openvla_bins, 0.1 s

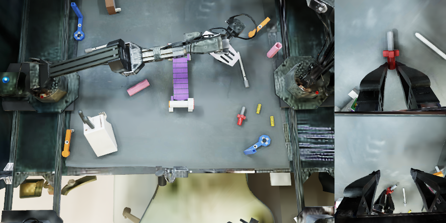R 217 -431 1011, 1 18 98, 100 -5 0, 62. L 195 -223 1077, 21 -7 97, 76 63 -12, 13. Camera 1039, -1 -18 -98

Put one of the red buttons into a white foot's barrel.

128 128 128 128 128 128 255 127 127 122 128 128 128 0
